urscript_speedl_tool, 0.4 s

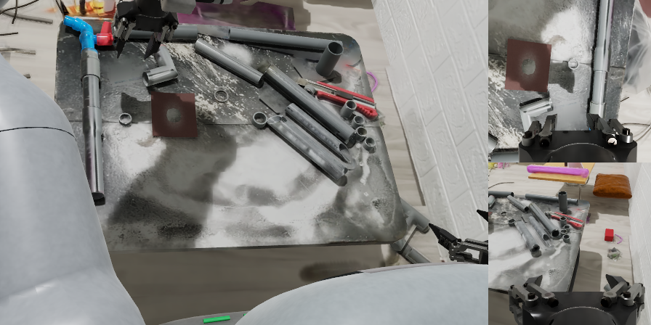R 512 737 360, -29 60 75, 94 2 35, 97. L -17 757 615, -17 98 4, -96 -16 -23, 44. Camera 841, 19 85 49, 98 -22 0

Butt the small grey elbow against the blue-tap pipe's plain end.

speedl(in_tool([0.000, 0.000, 0.000, 0.00, 0.00, 0.00]), a=5) # right
rq_move(0) # right
speedl(in_tool([-0.058, -0.094, 0.005, 0.18, -0.15, -0.22]), a=5) # left
rq_move(137) # left
